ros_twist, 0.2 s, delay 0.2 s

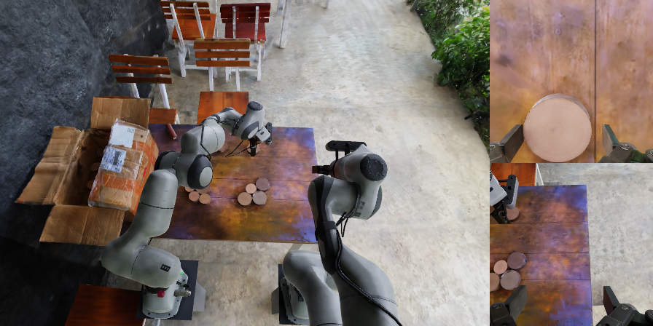R 350 -345 385, 46 -1 -89, 0 -100 1, 88. L 675 -64 15, -2 -1 -100, -100 -1 2, 88. Camera -149 -35 1277, 50 1 -86, 4 -100 1

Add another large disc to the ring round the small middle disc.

right_twist: {linear: {x: 0.000, y: 0.000, z: 0.000}, angular: {x: 0.00, y: 0.00, z: 0.00}}
right_gripper: {position: 0.088}
left_twist: {linear: {x: 0.000, y: -0.001, z: 0.002}, angular: {x: 0.00, y: 0.00, z: 0.00}}
left_gripper: {position: 0.088}
